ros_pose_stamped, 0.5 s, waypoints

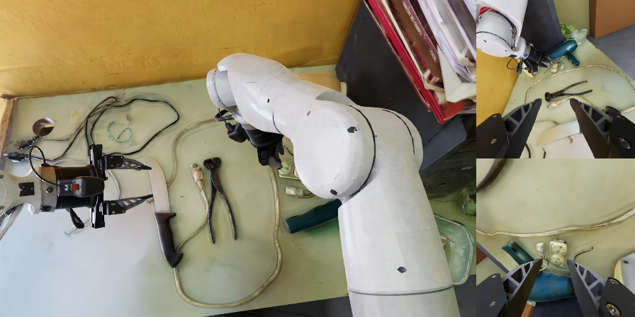R 438 -98 77, -21 -43 -88, 98 -6 -21, 44. L 310 184 195, 32 -76 -57, -93 -13 -34, 50. Camera 112 -20 799, 40 4 -91, 9 -100 0
right_pose: {position: {x: 0.4376, y: -0.0982, z: 0.0773}, orientation: {x: 0.690, y: 0.681, z: -0.233, w: 0.080}}
right_gripper: {position: 0.0441}
left_pose: {position: {x: 0.3101, y: 0.1835, z: 0.1947}, orientation: {x: 0.616, y: -0.637, z: 0.431, w: 0.169}}
left_gripper: {position: 0.0495}

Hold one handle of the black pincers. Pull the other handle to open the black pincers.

right_pose: {position: {x: 0.4376, y: -0.0984, z: 0.0773}, orientation: {x: 0.690, y: 0.681, z: -0.233, w: 0.080}}
right_gripper: {position: 0.0449}
left_pose: {position: {x: 0.3196, y: 0.1741, z: 0.1632}, orientation: {x: 0.564, y: -0.772, z: 0.281, w: 0.086}}
left_gripper: {position: 0.0504}
